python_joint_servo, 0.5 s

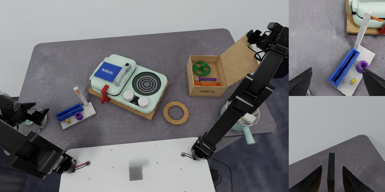R joints -46 116 109 -21 -45 8, 476 -617 282, 94 4 -34, -12 -89 -44, 29. L joints 59 67 58 -75 54 83, 222 387 199, 69 -38 -61, -48 -88 0, 71. Camera -146 -44 865, 50 -3 -87, -9 -100 -1
right.servo_j([-0.798, 2.019, 1.908, -0.360, -0.784, 0.139])
right.gripper.move(0.029)
left.servo_j([1.021, 1.161, 1.009, -1.302, 0.940, 1.455])
left.gripper.move(0.071)

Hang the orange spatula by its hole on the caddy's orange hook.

right.servo_j([-0.840, 1.949, 1.860, -0.405, -0.824, 0.087])
right.gripper.move(0.030)
left.gripper.move(0.072)
